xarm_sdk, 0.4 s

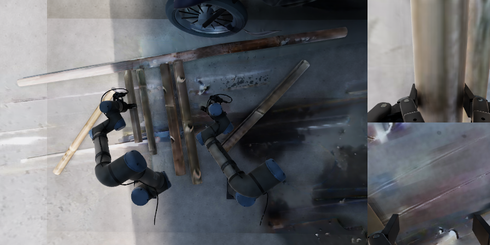R 540 -121 129, 0 0 -100, -31 -95 1, 87. L 571 430 76, 6 -33 -94, 15 -93 34, 53. Camera 480 58 1801, -1 0 -100, 1 -100 0
right.set_servo_cartesian([539.6, -121.3, 129.2, 179.7, 0.2, -18.1])
right.set_gripper_position(844)
left.set_servo_cartesian([571.0, 430.2, 76.0, 160.2, 0.0, 9.3])
left.set_gripper_position(510)

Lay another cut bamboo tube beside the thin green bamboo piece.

right.set_servo_cartesian([535.2, -253.6, 130.5, 180.1, -0.1, -27.7])
right.set_gripper_position(850)
left.set_servo_cartesian([577.3, 430.1, 41.5, 160.2, 0.2, 9.3])
left.set_gripper_position(174)
